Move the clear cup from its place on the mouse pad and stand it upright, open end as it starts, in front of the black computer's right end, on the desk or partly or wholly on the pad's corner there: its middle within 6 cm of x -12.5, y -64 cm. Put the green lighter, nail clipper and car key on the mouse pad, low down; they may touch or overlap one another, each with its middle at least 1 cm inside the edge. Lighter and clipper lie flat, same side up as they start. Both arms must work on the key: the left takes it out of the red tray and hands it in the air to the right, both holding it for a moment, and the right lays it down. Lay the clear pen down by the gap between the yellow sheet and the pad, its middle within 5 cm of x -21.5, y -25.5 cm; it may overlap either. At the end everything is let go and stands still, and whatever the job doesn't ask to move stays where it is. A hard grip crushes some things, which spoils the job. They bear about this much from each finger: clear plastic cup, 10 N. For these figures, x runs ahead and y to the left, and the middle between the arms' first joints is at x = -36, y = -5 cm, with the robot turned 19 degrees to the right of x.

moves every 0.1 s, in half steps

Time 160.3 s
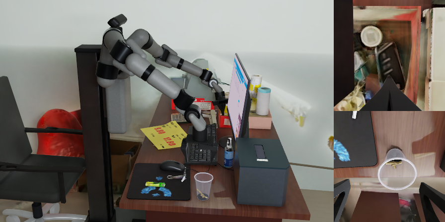C520 R535674576500600500599500485089e464575601 L582701766517594472402518499000e493613786

L500512502
L498512500
L498508500
L498506500
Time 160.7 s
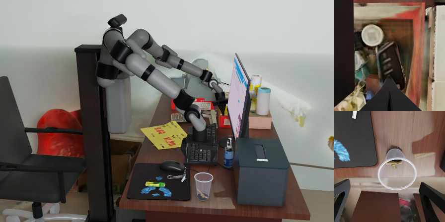C520 R535674576500600500599500485089e464575601 L583701767518594472402518499000e493614786

L498504500
L498504500
L498504500
hold
hold
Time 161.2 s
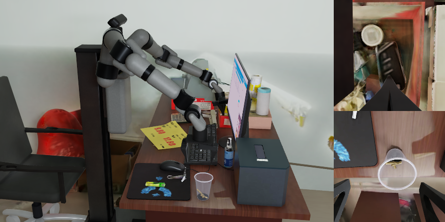C520 R535674576500600500599500485089e464575601 L583702767518594471402518499000e493614786

hold
L500504500498502500500
L502504500496504498500
L502504502496506498500
L502504502496506498500
